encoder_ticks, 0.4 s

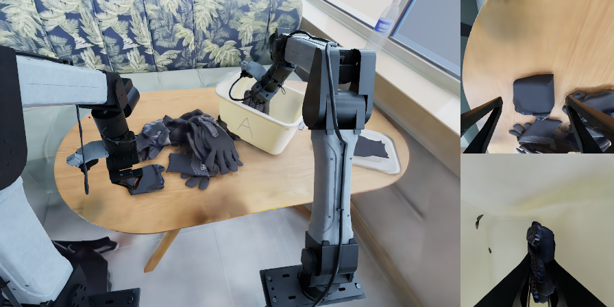R joints -3 132 117 -52 -12 -47, 545 -220 96, 40 19 -90, 70 -70 16, 21. L joints -12 102 69 -58 0 -116, 303 168 55, -2 0 -100, 97 25 -1, 98. Camera -92 5 544, 66 -16 -74, -15 -99 8
2019,3553,3384,1457,1911,1509,21,1917,3214,2834,1391,2048,725,98

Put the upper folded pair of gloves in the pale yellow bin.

2035,3577,3385,1463,1903,1498,0,1917,3214,2834,1391,2048,725,98
